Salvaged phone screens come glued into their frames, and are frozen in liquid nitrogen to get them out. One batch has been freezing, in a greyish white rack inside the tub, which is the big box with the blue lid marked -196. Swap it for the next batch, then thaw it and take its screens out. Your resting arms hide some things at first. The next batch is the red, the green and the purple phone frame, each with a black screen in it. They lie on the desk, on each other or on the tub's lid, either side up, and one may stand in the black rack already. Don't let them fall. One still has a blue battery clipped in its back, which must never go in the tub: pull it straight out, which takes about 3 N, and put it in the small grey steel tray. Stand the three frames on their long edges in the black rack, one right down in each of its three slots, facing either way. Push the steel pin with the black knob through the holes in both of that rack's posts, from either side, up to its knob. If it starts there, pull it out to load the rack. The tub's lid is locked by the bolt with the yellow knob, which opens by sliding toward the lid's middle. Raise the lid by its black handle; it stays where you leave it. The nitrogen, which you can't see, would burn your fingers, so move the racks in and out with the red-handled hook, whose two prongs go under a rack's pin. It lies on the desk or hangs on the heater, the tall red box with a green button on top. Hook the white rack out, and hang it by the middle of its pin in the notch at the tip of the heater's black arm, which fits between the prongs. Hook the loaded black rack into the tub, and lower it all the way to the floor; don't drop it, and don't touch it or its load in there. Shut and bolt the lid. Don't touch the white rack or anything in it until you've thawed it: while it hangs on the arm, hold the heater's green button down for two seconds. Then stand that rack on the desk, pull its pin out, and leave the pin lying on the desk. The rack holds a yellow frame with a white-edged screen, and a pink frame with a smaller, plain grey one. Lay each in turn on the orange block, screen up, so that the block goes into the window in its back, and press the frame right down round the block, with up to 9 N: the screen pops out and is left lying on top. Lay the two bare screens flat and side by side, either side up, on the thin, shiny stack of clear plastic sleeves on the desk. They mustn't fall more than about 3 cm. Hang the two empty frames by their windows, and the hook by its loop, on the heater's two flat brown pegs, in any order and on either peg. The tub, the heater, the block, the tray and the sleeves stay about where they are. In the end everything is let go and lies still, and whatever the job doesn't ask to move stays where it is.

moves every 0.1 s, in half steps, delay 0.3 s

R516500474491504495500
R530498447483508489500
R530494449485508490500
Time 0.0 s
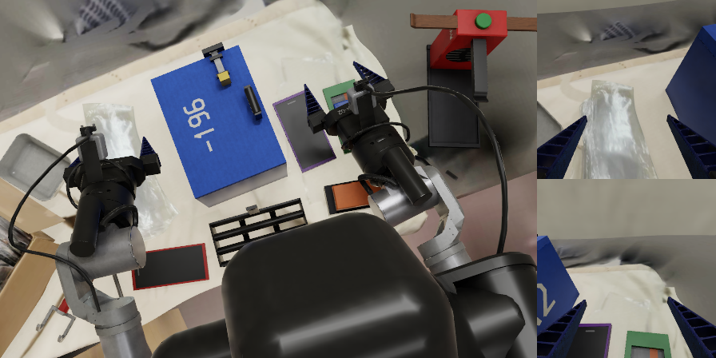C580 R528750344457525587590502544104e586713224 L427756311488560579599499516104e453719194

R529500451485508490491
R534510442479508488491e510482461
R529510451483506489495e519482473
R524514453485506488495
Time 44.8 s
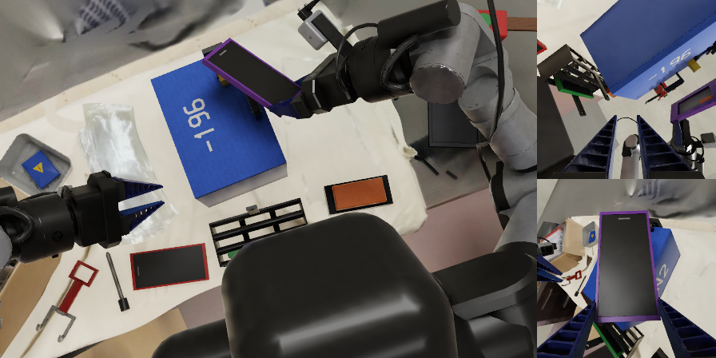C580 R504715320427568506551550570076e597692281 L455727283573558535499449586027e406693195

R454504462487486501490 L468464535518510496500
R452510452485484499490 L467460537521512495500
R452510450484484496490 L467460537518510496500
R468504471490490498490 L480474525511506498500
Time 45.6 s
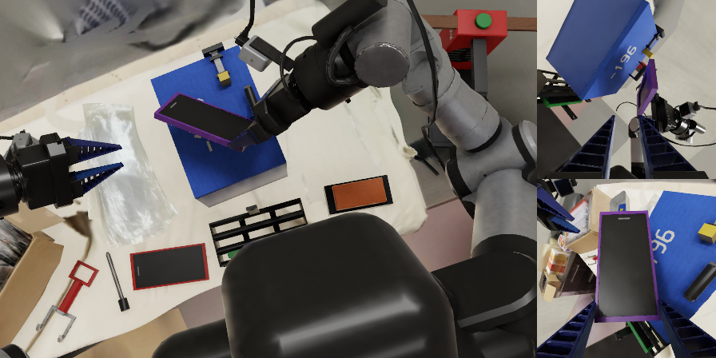C580 R487716305429567478538563568076e582693289 L442714296580546538508429570032e403691211

R482502485496496500490 L503496499
R486502486496496499490e495492509 L503496499
R487500489e497490509 L503496499
R489500494498496499490
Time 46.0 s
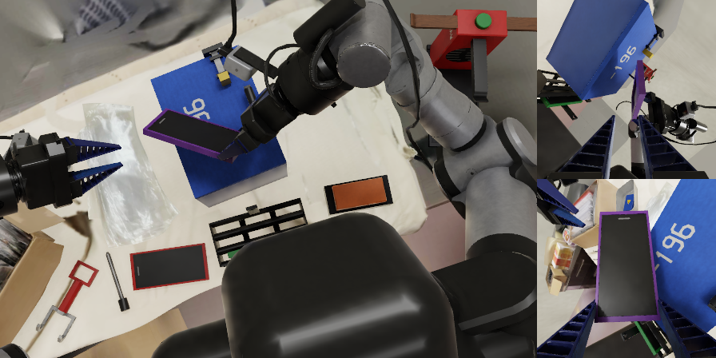C580 R483717300431566471535566567076e578693289 L441714296580546538508429570032e403691211

R490500492
R488500491497498501490
R490500492497498501490
R492500497
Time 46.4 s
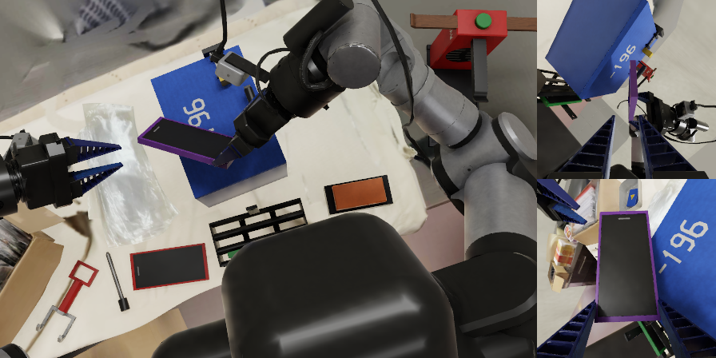C580 R481718298432566468534567566076e576692291 L442714296581546538508429570032e403691211

R496498499
R496498499
R496498499
R496496499
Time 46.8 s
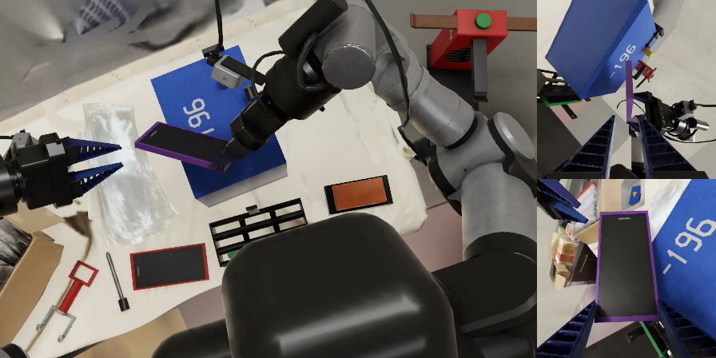C580 R480718297432566467533568566076e575692291 L442714296581546538508429570032e403691211

R496496500
R496498500
R496498499
R498498499
R498498499
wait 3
L517510511
L532516518
L532522518
L522518515
L517514513
L514514509
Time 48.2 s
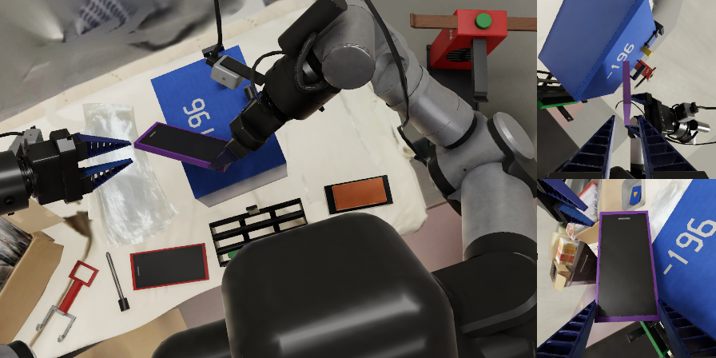C580 R480718297432566467533568566076e575692291 L446715298581545537507428569032e404692212

L512514509
L509514505
L509512505
L509512505
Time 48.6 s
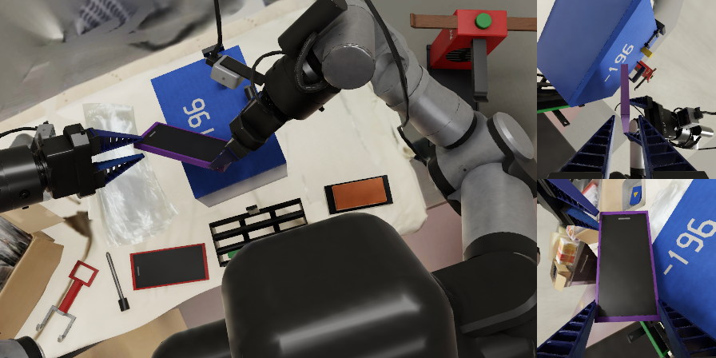C580 R479718297432565467533568566076e575692291 L450717300581545537508428569032e406694214

L509512505
L505512504
L501510503497500501468
L499508502497500501468
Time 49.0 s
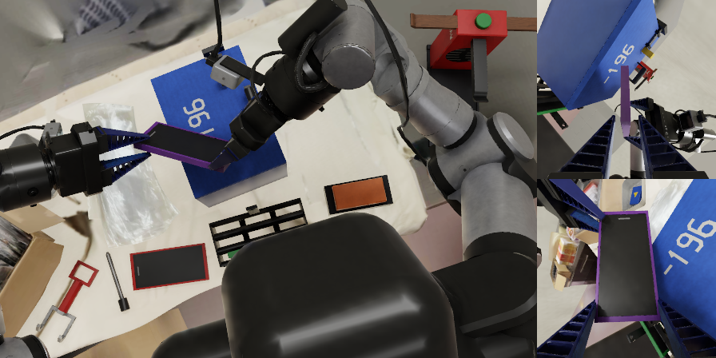C580 R479718297432565467533568566076e575692291 L452718301581545537508428569032e407695214

L497506501499500502483
L499504502499500502490
L499504502499500502490
L497504501499498502490
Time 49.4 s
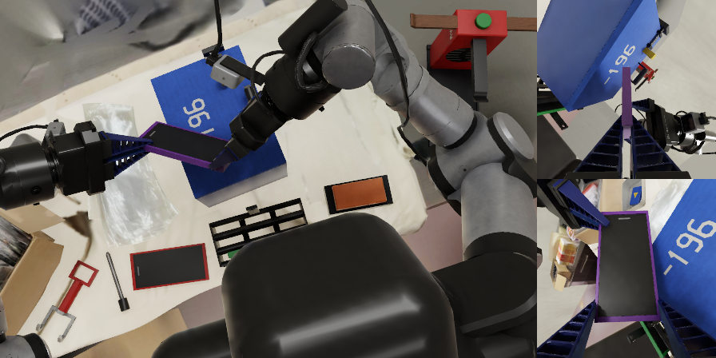C580 R479718297432565467533568566076e575692291 L453719302581545537508429570011e407695215

L497506501
L499506502
L499504502
L499504502
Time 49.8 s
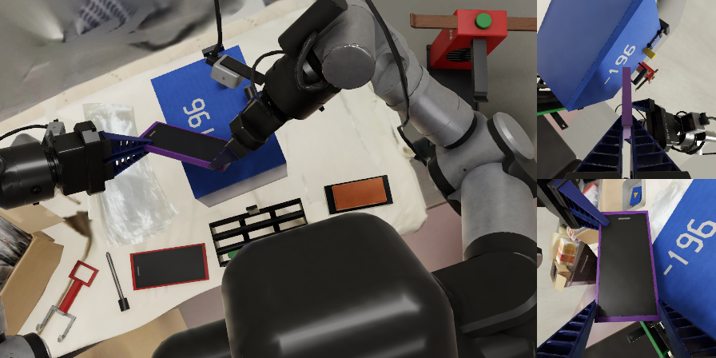C580 R479718297432565467533568566076e575692291 L453719302581545537508429570011e407695215

L499504504
L499504504
L497504503
L497504503
L499504502
L499504502
L499504504
L499504504
L499504504
R500498500500500500522 L499504504
R500498500500500500522 L499504504
R500500500500498500518 L497504501
L498504499
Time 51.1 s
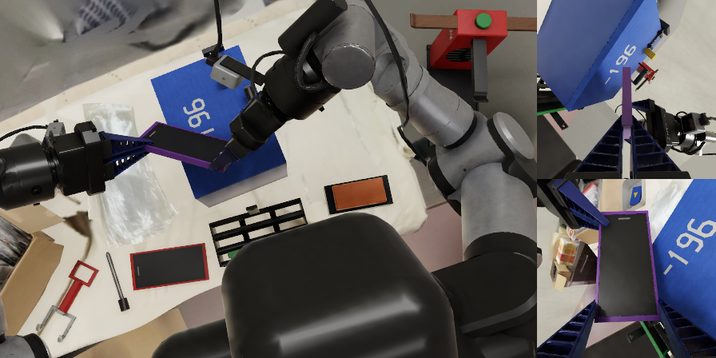C580 R479718297432565467533568566077e575692291 L453719302581545537508429570011e407695215

hold
hold
hold
R518484509
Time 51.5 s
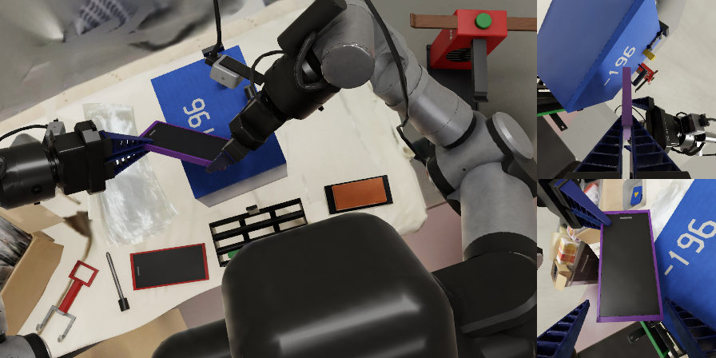C580 R479718297432565466533568566096e575692291 L453719302581545537508429570011e407695215

R534466517
R542458526
R540460523
R524478515
R508494507e515486506
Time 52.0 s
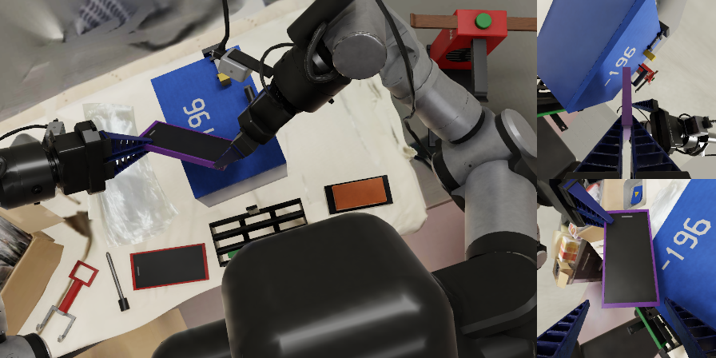C580 R484714298432565465532568566096e577690292 L452719302581546537508429570011e407695215

Re511490504
hold
hold
hold
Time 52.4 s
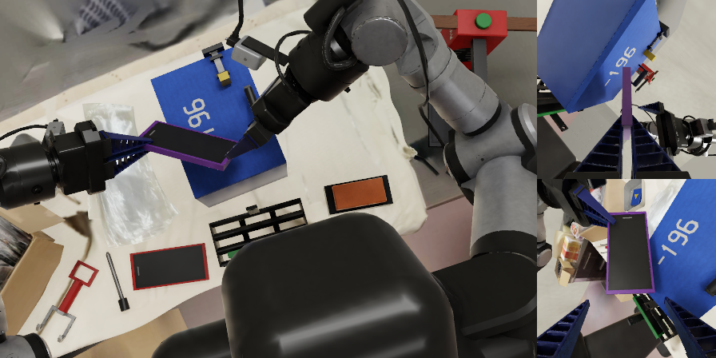C580 R488710300432565466532568566096e580687293 L452719302581546537508429570011e407695215

L502488471489494502490
L506474444480488503490
L504472450483492505490
L507482447482490504490
L509486435473486503490
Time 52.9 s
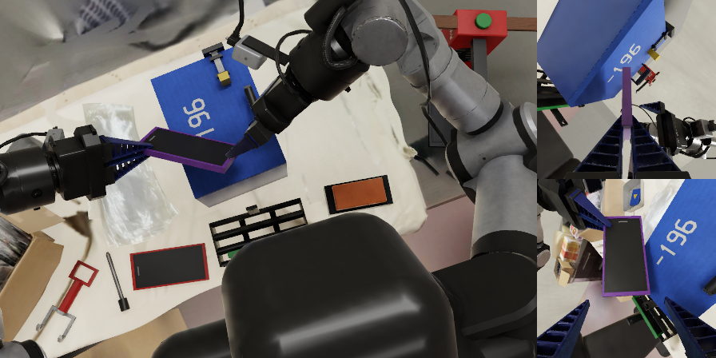C580 R488710301432565466532568566096e581687293 L453718298579549537506434575011e406694211

L511500429471484504490
L510508433471484504490
L509526435471484504490
L505536440471484504490
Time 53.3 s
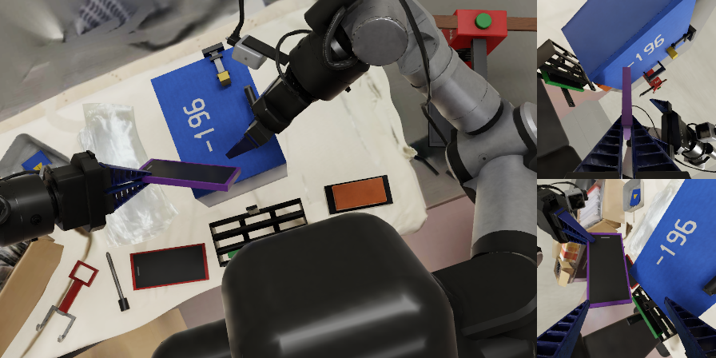C580 R488710301432565466532568566096e581687293 L453716286574558535500449586011e402690200

L506546444473484505490
L505550451475484505490
L506536466482492504490
L505540470482492502490
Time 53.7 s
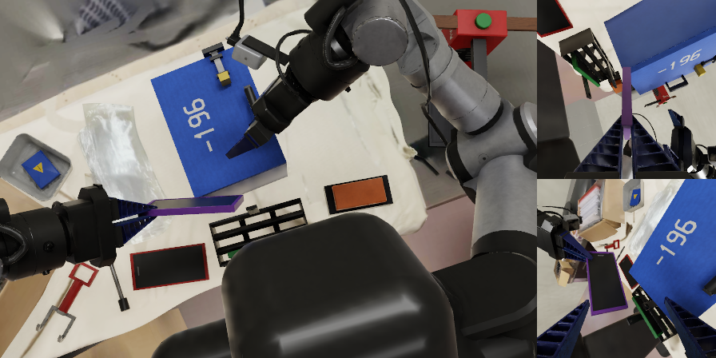C580 R488710301432565466532568566096e581687293 L455722273568567530489469594011e401686189

L502548467480488503490
L504548465480490503490
L504524482489496500490e509508493
L503520486491496501490e508510495
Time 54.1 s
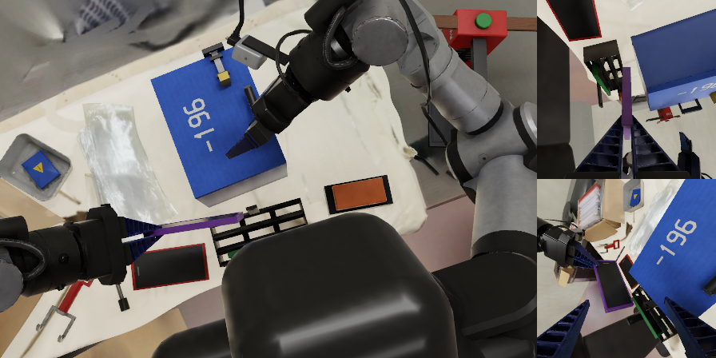C580 R488710301432565466532568566096e581687293 L455731266563573525482483597011e402685184

L500524487491494501490
L504524484491494501490
L502520488491494501490
L503514491494496500490
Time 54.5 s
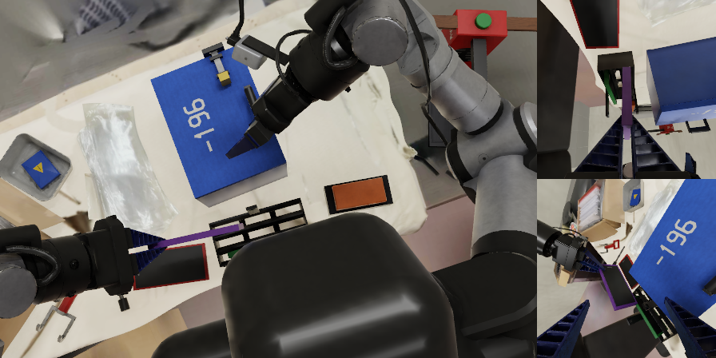C580 R488710301432565466532568566096e581687293 L456738261561576521477491597011e404686182

L503512492
L500512494496498500490
L500510494
L500510494496498500490
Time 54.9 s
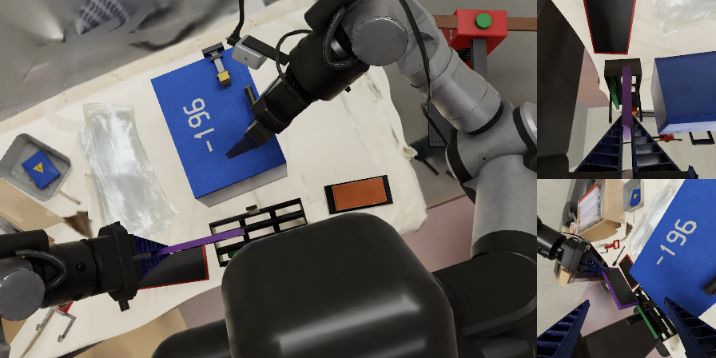C580 R488710301432565466532568566096e581687293 L456742259560578519474496597011e404686181

L500510494496496500490
L501506496
hold
hold
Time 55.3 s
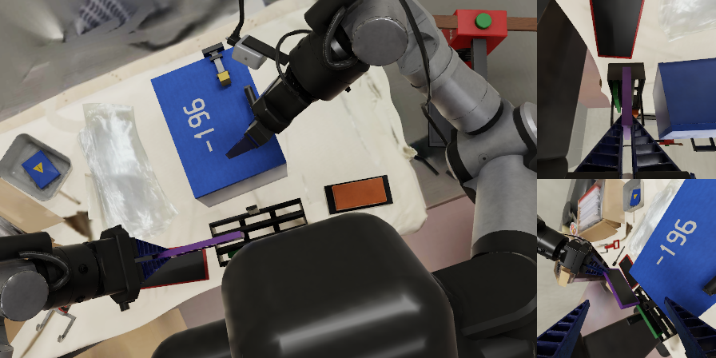C580 R488710301432565466532568566096e581687293 L456744258560578517473499596011e405686180

hold
L530504511
L557508519
L565504520
L563504519
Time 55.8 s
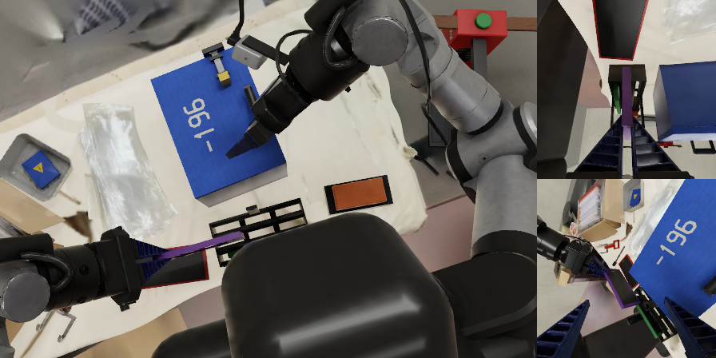C580 R488710301432565466532568566096e581687293 L457745258559579517472500596011e405687181

L567506521
L561504518
L554512516
L554522516
